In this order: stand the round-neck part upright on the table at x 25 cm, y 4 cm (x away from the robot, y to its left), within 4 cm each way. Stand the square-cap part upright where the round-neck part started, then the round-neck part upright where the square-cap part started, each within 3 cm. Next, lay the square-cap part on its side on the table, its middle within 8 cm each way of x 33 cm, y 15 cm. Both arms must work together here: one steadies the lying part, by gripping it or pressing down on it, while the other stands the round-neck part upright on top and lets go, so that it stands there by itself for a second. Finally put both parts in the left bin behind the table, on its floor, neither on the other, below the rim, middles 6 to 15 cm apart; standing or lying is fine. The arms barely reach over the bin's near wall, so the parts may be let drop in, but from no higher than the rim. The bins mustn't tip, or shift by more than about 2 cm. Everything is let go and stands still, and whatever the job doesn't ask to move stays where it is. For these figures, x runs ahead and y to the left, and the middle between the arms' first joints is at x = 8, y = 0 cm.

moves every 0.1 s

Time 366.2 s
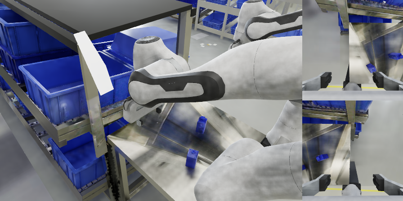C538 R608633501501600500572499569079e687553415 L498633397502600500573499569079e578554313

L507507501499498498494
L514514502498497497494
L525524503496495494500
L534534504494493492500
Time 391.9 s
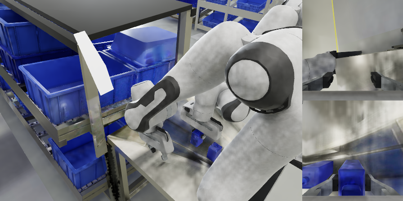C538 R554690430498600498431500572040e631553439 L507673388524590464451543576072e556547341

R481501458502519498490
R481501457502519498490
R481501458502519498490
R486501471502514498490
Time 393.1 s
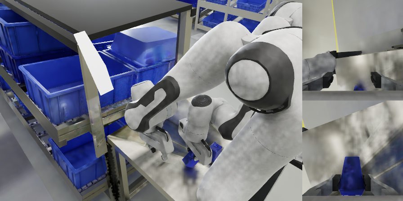C538 R544693404500600498460502592040e620559432 L507673388524590464451543576072e556547341

R498510504503501499490
R499513504503501499490
R499516504503501499490
R499518504503501499490
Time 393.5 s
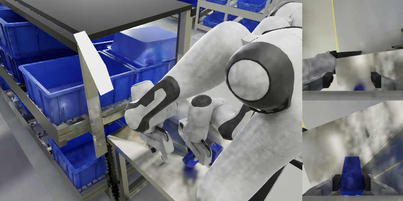C538 R544693404500600498460502592040e620559431 L507673388524590464451543576072e556547341

R499518504503501499490
R499518504503501499490
R499517504503501499490
R499517505
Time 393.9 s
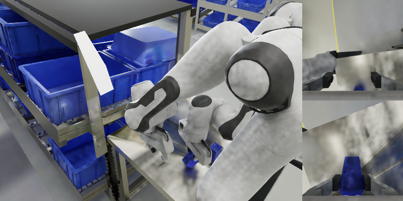C538 R544693404499600498461502592040e620559431 L507673388524590464451543576072e556547341

R499517505
R499517505
R499517505503500499533
R499517505503500499533
R499517505503500499532
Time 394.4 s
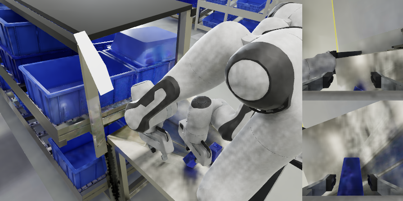C538 R544695405501600499460501592066e619560431 L507673388524590464451543576072e556547341

R498513504502501500513
R497505501
R497498500
R499493499
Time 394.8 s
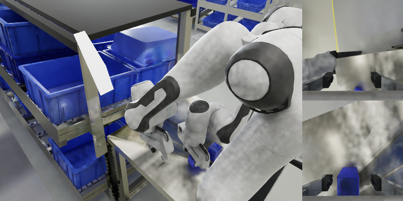C538 R543699406501600500461500592072e615563431 L507673388524590464451543576072e556547341

R500493499
R502494500
R503495502
R503495502
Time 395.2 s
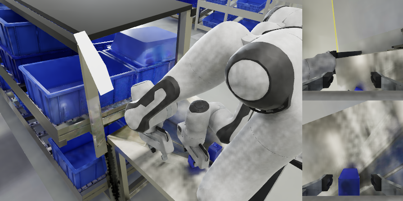C538 R542698405500600500461500592072e616562430 L507673388524590464451543576072e556547341

R504496502
R505498502
R505499502
R505500502
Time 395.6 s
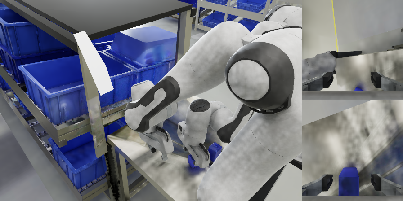C538 R543698405500600500461500592072e617562431 L507673388524590464451543576072e556547341

R503500501
hold
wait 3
R501502500499500502500
R502503500498500505500
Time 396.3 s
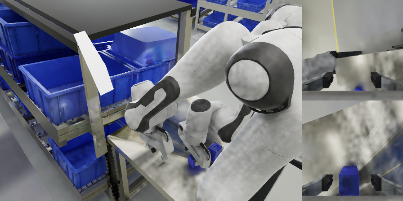C538 R544698406500600500461500592072e617561431 L507673388524590464451543576072e556547341

R505506500496500510500
R507509501494500514500
R511511501493500517500
R512512502492500518500
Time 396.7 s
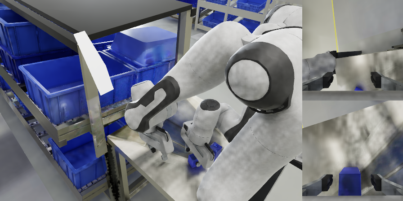C538 R545699406486599494461500592072e617562431 L507673388524590464451543576072e556547341

R512513501492500518500
R511514500492500517500
R508514499494500514500
R505513498495500511500
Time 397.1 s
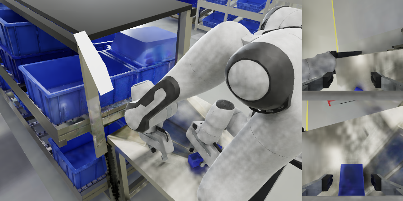C538 R549701406470595488461500592072e615563430 L507673388524590464451543576072e556547341

R501511498497500507500
R498508498498500504500
R496507499
R496506499
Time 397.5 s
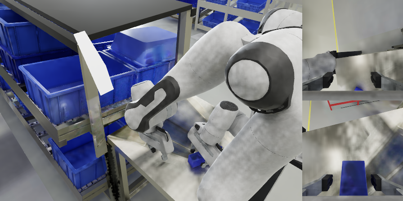C538 R550702406467593486461500592072e613564430 L507673388524590464451543576072e556547341

R496506499
R497506499
R497505499500500501460
R497504499500500501460
